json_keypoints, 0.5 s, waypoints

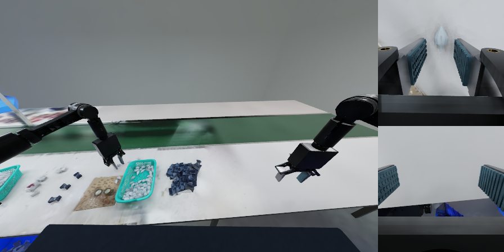R 377 -441 92, 2 1 -100, -4 -100 -1, 84. L 509 435 21, 0 0 -100, 90 -44 0, 33. Base. Camera 100 1 559, 84 1 -54, 1 -100 -1
{"right": {"points": [374.9, -441.8, 212.2, 378.8, -388.7, 92.7, 374.9, -493.0, 91.8]}, "left": {"points": [509.4, 434.9, 141.3, 532.9, 423.7, 21.2, 485.5, 446.8, 21.4]}, "base": [0.0, 0.0, 0.000]}

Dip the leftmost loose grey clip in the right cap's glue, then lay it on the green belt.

{"right": {"points": [375.5, -441.9, 212.2, 379.7, -388.8, 92.6, 375.8, -493.1, 91.8]}, "left": {"points": [509.4, 434.9, 139.3, 529.8, 424.8, 19.2, 488.6, 445.7, 19.4]}, "base": [-0.3, 0.1, 0.001]}
